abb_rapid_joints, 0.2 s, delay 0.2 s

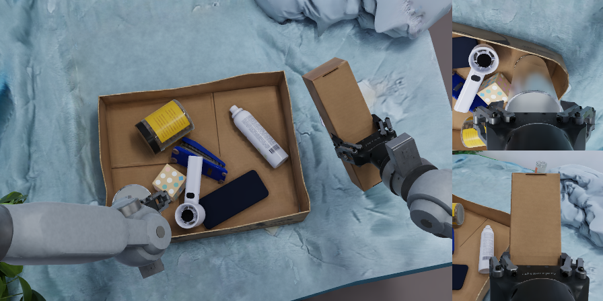R joints -30 0 -32 131 83 -21 28, 463 -293 220, 76 14 -63, 29 -95 13, 73. L joints 129 66 -58 -125 10 27 40, 418 162 120, 42 7 -90, -19 98 -1, 100. Camera 99 35 1261, 33 -7 -94, -21 -98 0
T_ROB_R: MoveAbsJ [-29.8,0.2,-31.8,130.9,83.5,-21.3,28.4], vmax, fine, tool0;
T_ROB_R: g_MoveTo 72.8;
T_ROB_L: MoveAbsJ [128.9,66.3,-57.8,-124.6,10.1,26.9,40.1], vmax, fine, tool0;
T_ROB_L: g_MoveTo 100.0;

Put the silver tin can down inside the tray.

T_ROB_R: g_MoveTo 66.0;
T_ROB_L: MoveAbsJ [123.4,64.8,-59.2,-128.6,8.2,25.4,42.5], vmax, fine, tool0;
T_ROB_L: g_MoveTo 101.7;
